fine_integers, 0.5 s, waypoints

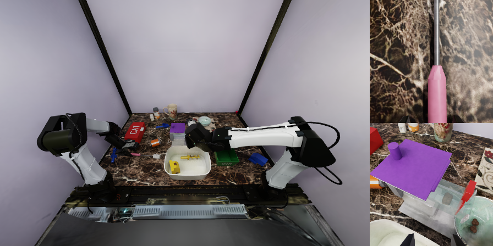R 237 -15 191, 76 34 -55, 41 -91 0, 36. L 245 374 16, -5 -49 -87, -99 12 -1, 41. Camera -170 14 643, 76 -1 -65, -1 -100 0
23696,-1487,19145,-25481,-5403,-13647,3629,24500,37449,1594,18032,-20384,4883,4120

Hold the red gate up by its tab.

26217,-3176,20152,-26979,-1370,-15266,3548,23973,37173,1630,17982,-20124,4846,4108
